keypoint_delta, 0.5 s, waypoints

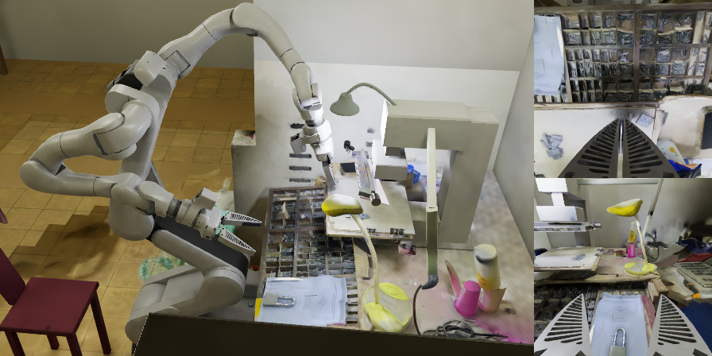R -36 1058 1232, 93 36 -11, -12 0 -99, 119. L 225 1070 1541, 30 95 -3, 10 0 100, 3. Camera 1217, 0 56 83, 100 0 0

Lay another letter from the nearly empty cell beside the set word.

L500503500500499497501499506
